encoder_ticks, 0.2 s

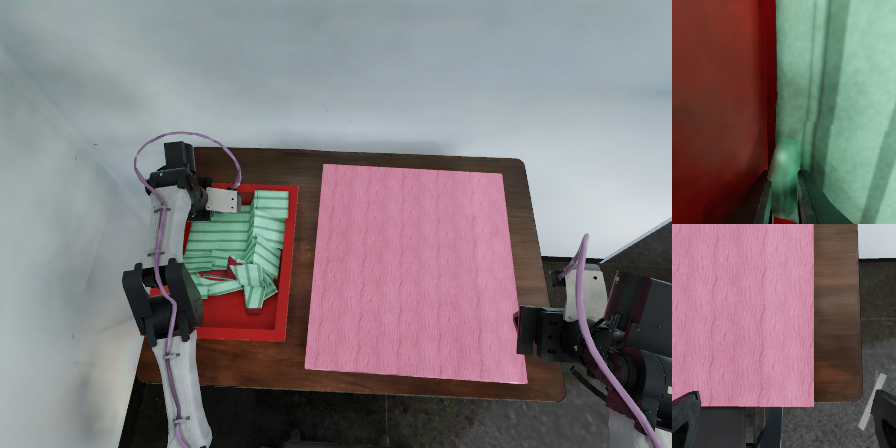R joints -13 73 90 -80 -7 -12, 267 -290 307, 46 1 -89, 2 -100 0, 88. L joints 13 154 140 -57 3 99, 572 379 23, 32 3 -95, -95 -7 -32, 11. Camera 101 24 951, 43 3 -90, 7 -100 0
1899,2882,3076,1136,1972,1907,88,2197,3800,3637,1397,2077,3169,11

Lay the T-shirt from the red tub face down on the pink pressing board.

1899,2882,3076,1136,1972,1907,80,2187,3732,3598,1344,2061,3184,7
